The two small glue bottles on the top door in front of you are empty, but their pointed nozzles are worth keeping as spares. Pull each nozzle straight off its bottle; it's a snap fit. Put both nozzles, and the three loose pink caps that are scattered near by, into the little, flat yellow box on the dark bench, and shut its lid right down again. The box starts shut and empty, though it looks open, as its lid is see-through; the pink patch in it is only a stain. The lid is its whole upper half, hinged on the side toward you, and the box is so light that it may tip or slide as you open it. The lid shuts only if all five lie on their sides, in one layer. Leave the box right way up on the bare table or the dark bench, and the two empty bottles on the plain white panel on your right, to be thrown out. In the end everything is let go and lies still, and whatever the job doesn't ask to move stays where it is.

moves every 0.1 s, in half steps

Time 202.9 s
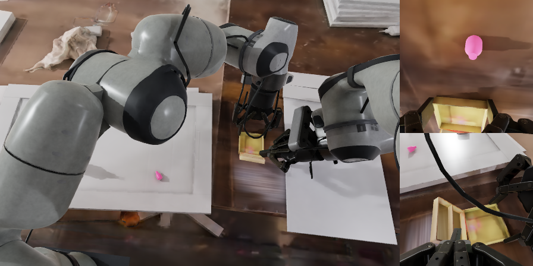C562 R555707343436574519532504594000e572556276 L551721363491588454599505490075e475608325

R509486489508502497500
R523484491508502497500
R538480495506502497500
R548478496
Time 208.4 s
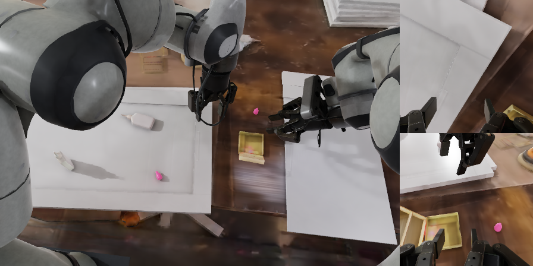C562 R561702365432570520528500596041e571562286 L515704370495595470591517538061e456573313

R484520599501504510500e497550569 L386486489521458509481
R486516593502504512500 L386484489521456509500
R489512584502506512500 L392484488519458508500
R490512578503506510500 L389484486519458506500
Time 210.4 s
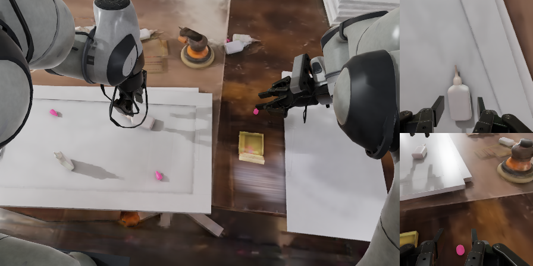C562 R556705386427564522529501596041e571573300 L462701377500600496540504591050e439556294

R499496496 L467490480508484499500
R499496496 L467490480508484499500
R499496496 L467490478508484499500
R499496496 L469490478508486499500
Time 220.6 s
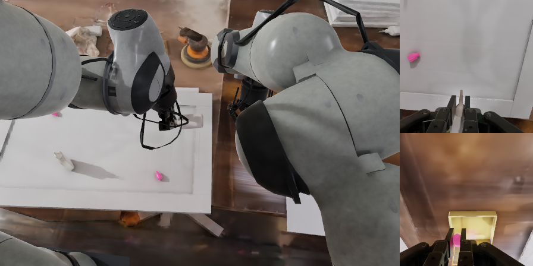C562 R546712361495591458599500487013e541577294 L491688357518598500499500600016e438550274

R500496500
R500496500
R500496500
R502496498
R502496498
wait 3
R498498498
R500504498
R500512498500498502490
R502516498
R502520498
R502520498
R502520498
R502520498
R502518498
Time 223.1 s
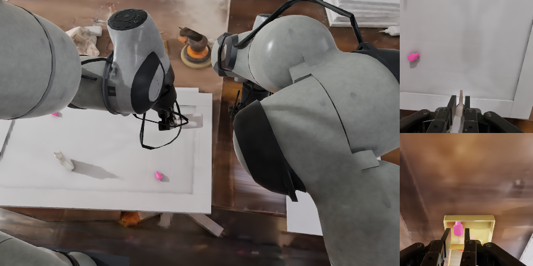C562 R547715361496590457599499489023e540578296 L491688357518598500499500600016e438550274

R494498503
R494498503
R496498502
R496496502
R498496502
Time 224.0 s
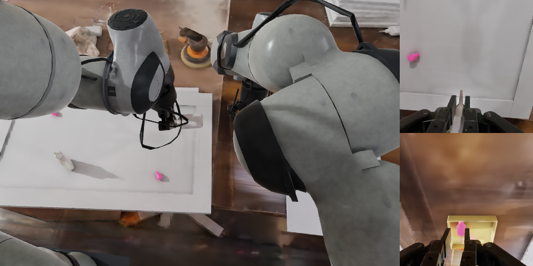C562 R546714362495591458599500489023e541578295 L491688357518598500499500600016e438550274

R507424493504522498500
R513416488507536495500
R511418478507546495500
R510430466507550495500
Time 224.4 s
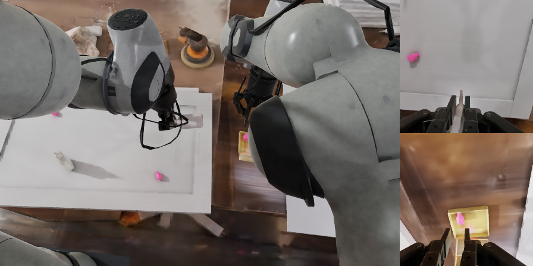C562 R548704364490592462596500473023e544572291 L491688357518598500499500600016e438550274

R507444463508554497500
R506458465508556497500
R506466467508556497500
R506470467506556499500e551446441
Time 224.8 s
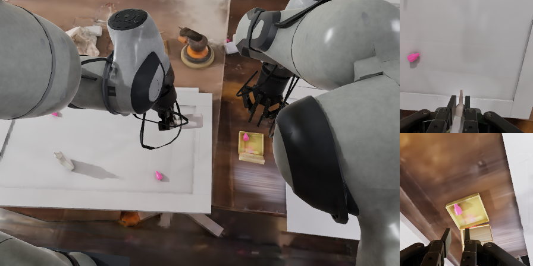C562 R550697363482593469586500449023e549565285 L491688357518598500499500600016e438550274

R506470469506556499500e553448441
R504470469504558501540
R504470471504558503540
R504472471503558506540
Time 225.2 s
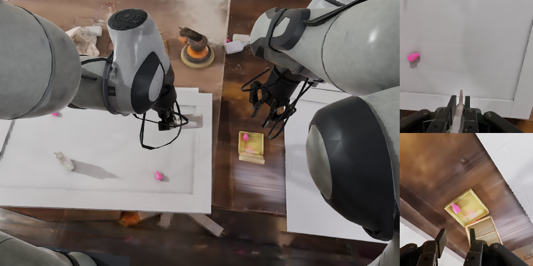C562 R552693362475594477569501428043e555560280 L491688357518598500499500600016e438550274

R502474471501558506538
R500474472499556508525
R500476472499556508513
R500476472499556510500 L516500500
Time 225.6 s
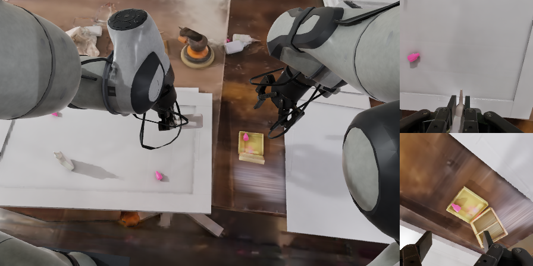C562 R554690361467593485547503412075e561557275 L491688357518598500499500600016e438550274

R498476472497556510500 L533500502
R496476472496552513500 L563500502
R494478472496546513500 L591500502
R493482475497536510500 L596500506
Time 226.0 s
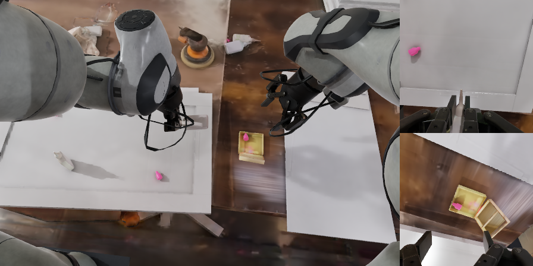C562 R556687360460591492524503403075e567554270 L496687356518598501500499600016e439550274

R491486477497530508500 L606506511
R489488479497526506500 L611512514
R487490479497524506500 L617514517
R488492481497520506500 L601516515
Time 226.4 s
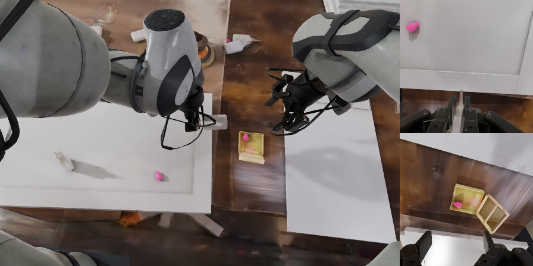C562 R557686359457590496513501401075e570553267 L508686355518598501501499600016e442551277

R488494481497518506500 L603516515
R490494483499518506500 L607516514
R490494483499518506500 L613514516
R490494483499516506500 L617514513
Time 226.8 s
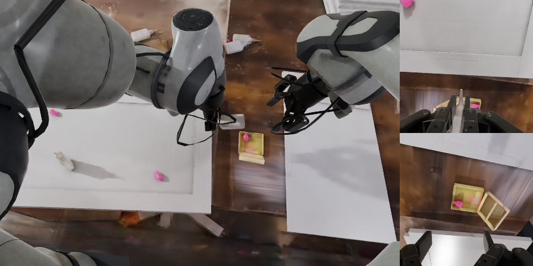C562 R557685359455589498507501400075e571552266 L518686356518598501501499600016e446553281

R488494481499512506500 L608514512
R488494483499510504500 L596516512
R488496483499508504500 L576516510
R488498485498508502500 L566514508
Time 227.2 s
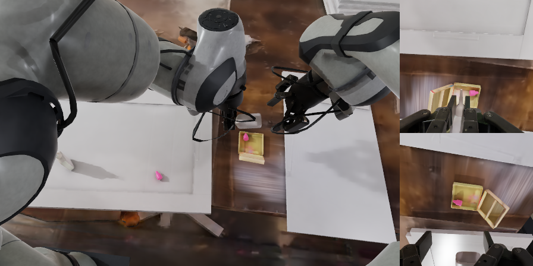C562 R557685359454589499503500400075e573552265 L530686357518598501501499600016e450555286

R490498485500506502500 L559514506
R490498485 L555512505
R491498489 L553512503
R495496493 L551512504
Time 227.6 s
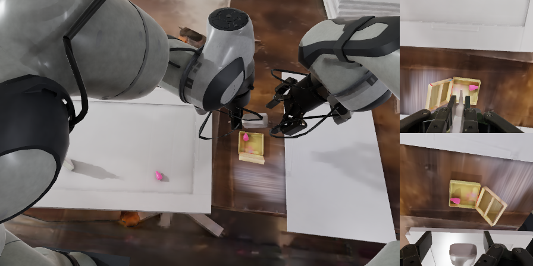C562 R555684357453588500501500400075e575552263 L534686357518598501501499600016e452556288

L545512504
R504500501 L543514505
R506502501 L545514504
R506504501 L543514503
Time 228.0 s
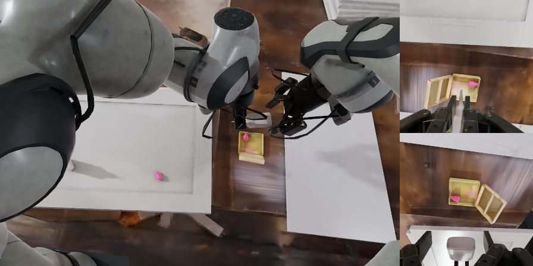C562 R555684357452588501500501400075e576551262 L537686357518598501501499600016e453557288

R504504501 L539514503
R504504501 L534514502
R504504501 L531512502
R504504501 L529512502
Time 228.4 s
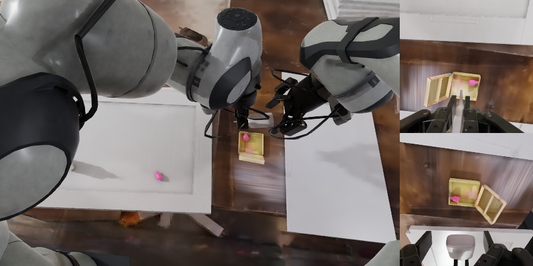C562 R555684357452588500501501400075e576551262 L538686357518598501501499600016e454557289

R504504501 L529512502
R504502501 L527512503
R502502502 L518510502
R502502504 L510506503
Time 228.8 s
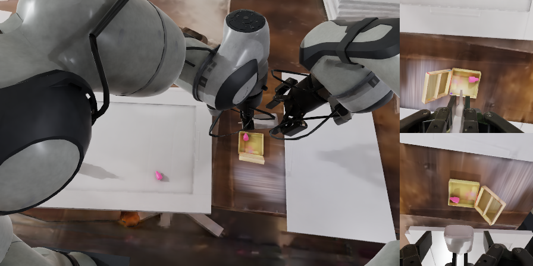C562 R555684357453588500501501400075e576551262 L541688357518598500499500600016e456559291

hold
L498496500
L496494499
L494496497
L494496497
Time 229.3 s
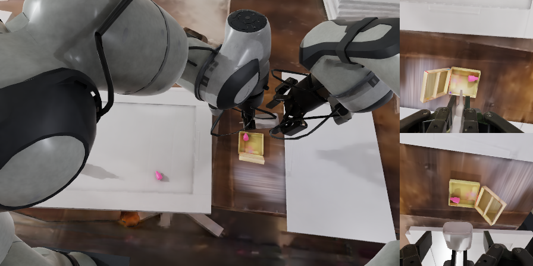C562 R556684357453588500501501400075e576551262 L542689358518598500499500600016e456559292

L494496497
L494496497
L494496497
L494496497
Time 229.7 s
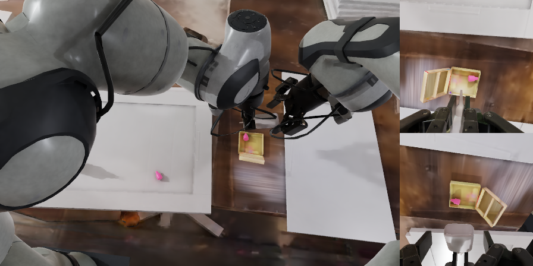C562 R556684357454589500501501400075e575551263 L542689358518598500499500600016e456559292

R496498499 L494496497
R496498499 L494496497
R496498499 L494498497
L494500497
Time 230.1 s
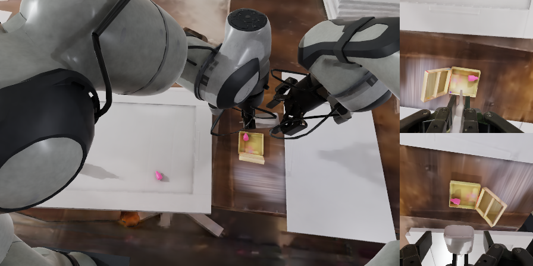C562 R556685357454589500501501400075e575551263 L542688358518598500499500600016e456559291

R498498498498500502460 L496502497
R498498498498500502460
R500498498498502502460
R500500500500502502460
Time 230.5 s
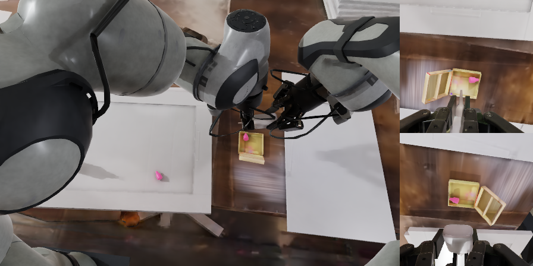C562 R555684357453588499501500400041e575551263 L541688357517598500499500600016e456559291

R502500502500502500460
R504500501502500500461
R504500501502500500461
R504500501502500500461
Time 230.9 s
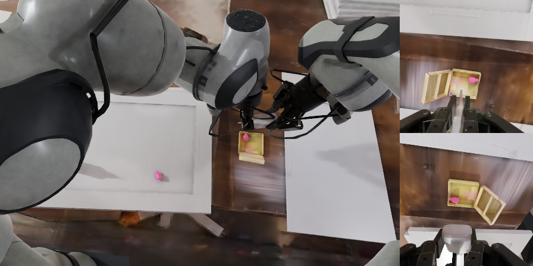C562 R555684357453588499501499400039e575551263 L541688358517598500499500600016e456559291

R504500501
R504500501
R504500501
hold
R514498502
R527496503
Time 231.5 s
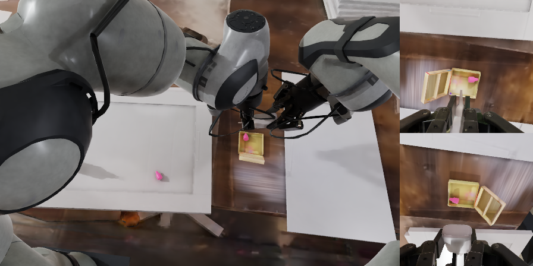C562 R556684357453588499501499400039e575551263 L541688358518598501499499600016e456559291

R541492503
R555490501
R565490502 L496502499
R573488505 L490504499
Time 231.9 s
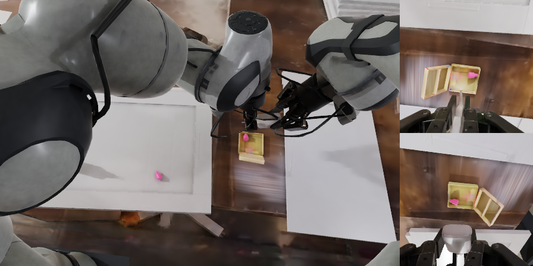C562 R558684356451587499501499400039e576551263 L544687357520598502500498600016e456559291

R587494503502500498490 L484506502
R601500503502500498490 L478510503495498505490
R602520495501498504490 L484510502497502504490
R586538481497494506490 L495508505501506504490
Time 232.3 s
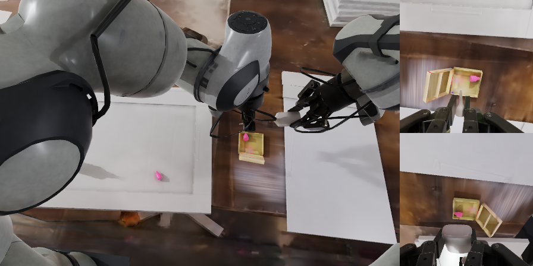C562 R573683357451587502499502400039e577552264 L542688357518598500499500600016e456559291

R566548481497494508490 L501508506502510504490
R563556486497496508490 L507512505502516504490
R563560488495496509490 L513518504504522503490
R567562487495496511490 L521522505505526505490
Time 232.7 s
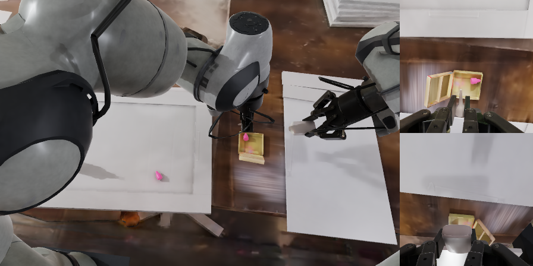C562 R583689354447585502499502400039e573554272 L541689356516599500504499600016e456559291

R546548494497496508490 L523520505502522504490
R546548496497496510490 L529524506502526504490
R546548496498498512490 L535528508505532505490
R546546496498498512490e510548577 L537530509505534505490
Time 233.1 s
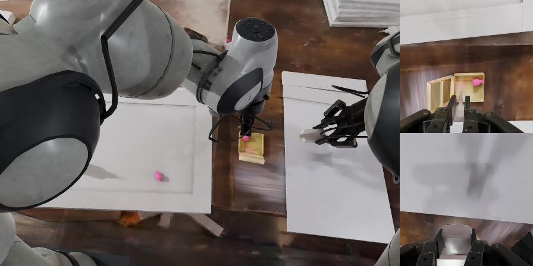C562 R593697351444583500500500400039e570561285 L541691355513599501517497598016e458560292

R552552495498498512490e518554580 L545536508503540508490
R552558495500498514490 L549540508503548508490
R536558499500498512490 L554544509503552510490
R522560501499498510490 L556548509503554510490
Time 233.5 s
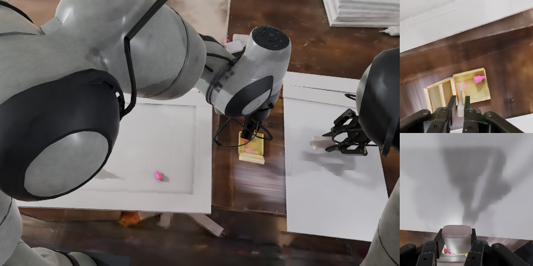C562 R602704349441580500500500400039e573567293 L544695354508600500536497593016e461563295

R505552505499498508490 L555550507501552510490
R493540509501498506490 L553550507501550508490
R487524510 L550552510501546508490
R487508510 L546552510501540506490
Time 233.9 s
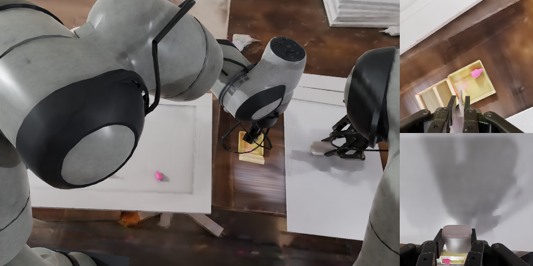C562 R604711349440580499501499400039e574572300 L549702353503600500559498581016e466568299

R489500509 L538542511501530504490
R489496509503500506490 L534538512500522502490
R489496507503500506490 L530534510500516502490
R489498507503500506490 L526530511500512502490
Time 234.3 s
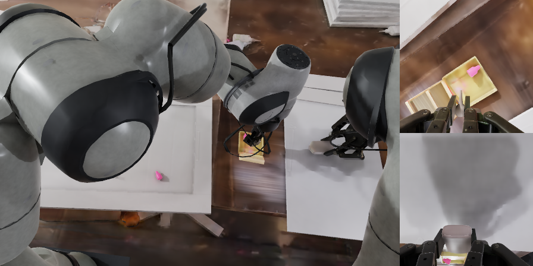C562 R603711349439580499501500400039e574573300 L551707353501600500567500575016e469571302

R493498505 L526530511500512500490
R496500502 L526528511500510500490
L524528513500508500490
L524530513502508500490
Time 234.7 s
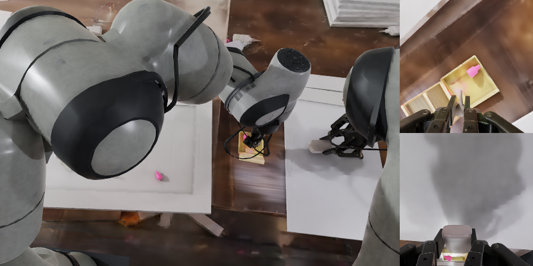C562 R602711350438578500501501400039e574573300 L551710353500600499568501573016e470573303

L524526513502506500490
L524522513502506498490
L524516515
L524512515502506498490
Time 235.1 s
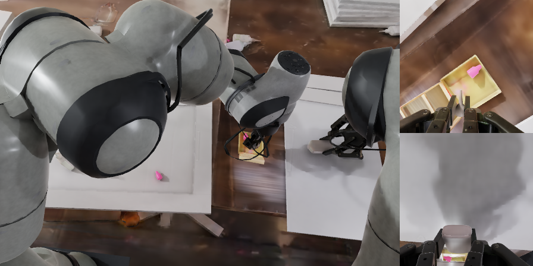C562 R602711350438578500501500400039e574573301 L551711352499600499569501573016e471574304

L524512517504506498490
L524512515
L520512514
L515512510
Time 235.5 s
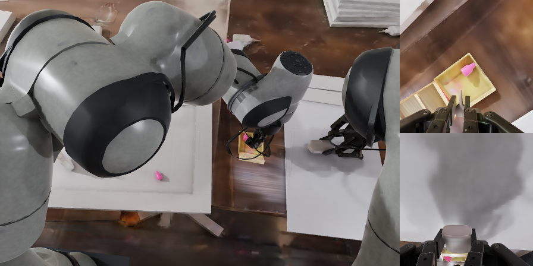C562 R602711350438578500501500400039e574573301 L553712353500600500570500571016e472575304

L507508507
L502502504
hold
L498494500
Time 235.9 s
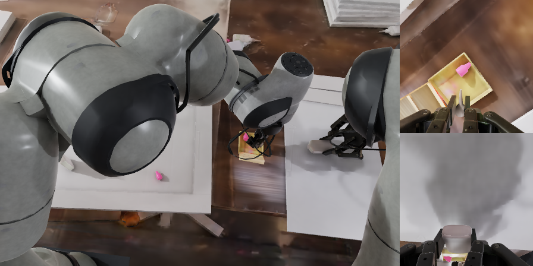C562 R602711350438578500501500400039e574573301 L555713354500600500571500571016e473576305

L498494498
L496494499
L496496499
L496496499
L496496499
L496496499
L496496499
R500504500 L496496497
R500510500 L496496497
R498516500 L494504497
R500520500 L491514495
R500522500 L489520495
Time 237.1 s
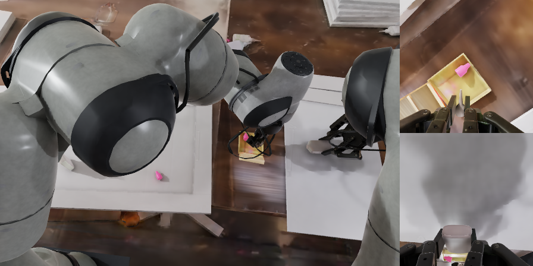C562 R602712350437578500500500400039e574574301 L554713355500600500571500571016e473576305

R502524500 L491524495
R504520501 L495520495
R504514501 L498518496
R506510503 L501514496
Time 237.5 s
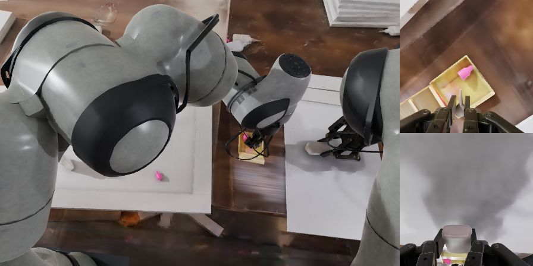C562 R602714350437578500500500400039e574575302 L553714354500600500571500571016e473576305

R504508503 L502514498
R504508503 L502514498
R504508501 L502514498
R504508501500500498522 L502512498498498500514
R504506501500500498522 L502510498498498500509
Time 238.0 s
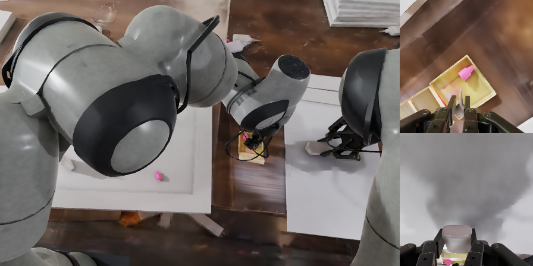C562 R602714350437578500501500400039e574575302 L553715354500600500571500571016e473577305

R504506501500500498522 L502506500500498500509
R502502500500500498516 L504502501
L504500501
hold
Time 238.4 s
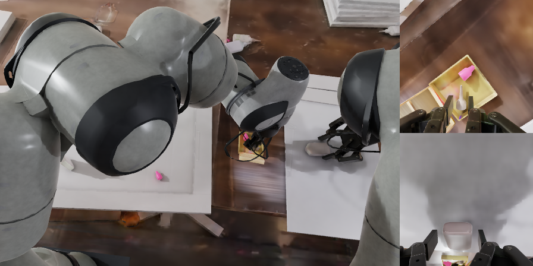C562 R602715350438579500501500400060e574576303 L553716354500600500571500571024e473577305

hold
hold
hold
hold
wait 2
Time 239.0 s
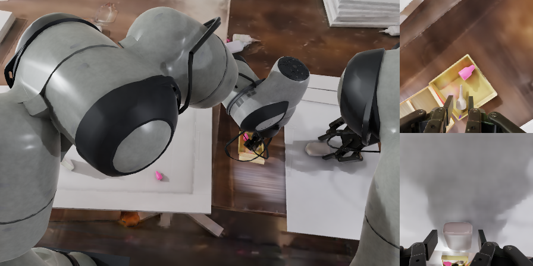C562 R602715350438579500501500400060e574576303 L553716354500600500570500571024e473577305

R498482500 L500482502
R498464500 L500468502
R494428499502498500500 L486438502
R487394496502496500500 L472412500
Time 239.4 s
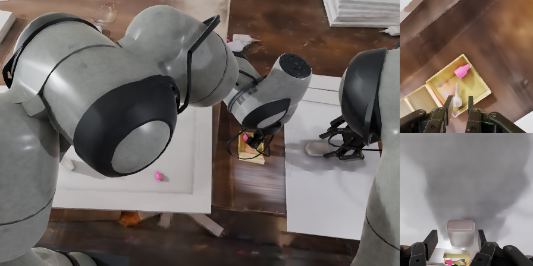C562 R603714351438579501501501400060e574575302 L554714355501600501570498571024e473577305

R466380486506488497500 L439412500
R442380475508484497500 L411426499
R425390467511480494500 L386446494494498501500
R437424466508486497500e517420381 L403468484492500499500
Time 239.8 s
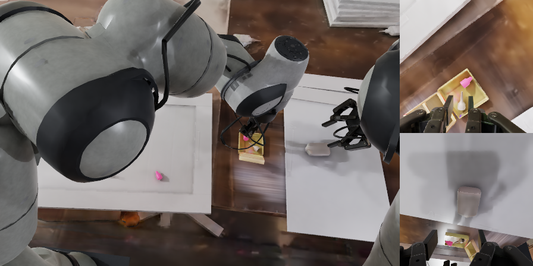C562 R599697352442581501509507401060e572564289 L546703359499600504569498573024e467570301

R435448462509482495500e524434388 L401482483490500499500
R434464460511480494500 L403488482492502497500
R428470461513476492500 L397492485494502497500
R437476468509478495500 L415490485493502495500
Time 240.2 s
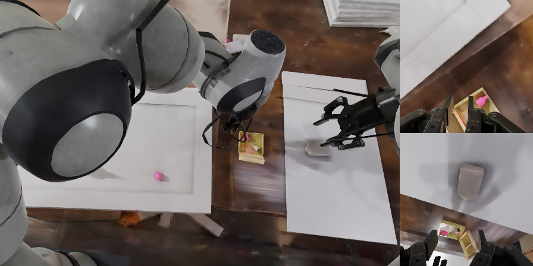C562 R592693350444583501517512402060e574557278 L536702360498600502568500573024e462566300

R433478468511476494500 L409488485495502495500
R435484468513474492500 L405486486495502495500
R429488469517470490500 L396488487495500495500
R440488471513476494500 L413488485496500497500
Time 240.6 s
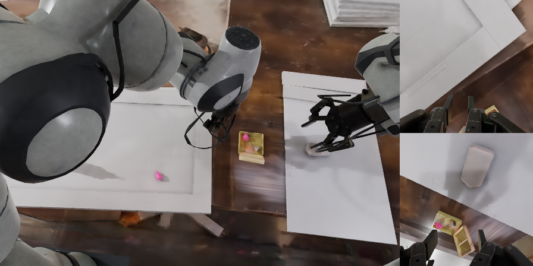C562 R583692348448585500529517406060e576554270 L524702362498600502567500574024e457563298

R436486472513474494482 L409488485496502497518
R436486470515472494482 L407488486495502495518
R432488470517468492482 L398488489495502495517
R442488473513474494500 L414488487497500494500
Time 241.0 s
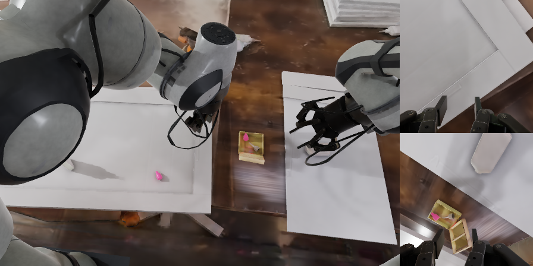C562 R574692346452588499542522412042e578552263 L511702364498600501566501575042e452560295

R438488474515472494500 L412488487
R438488474515470492500 L409488485
R430490473517468492500 L399488487
R442490475513474494500 L417488484
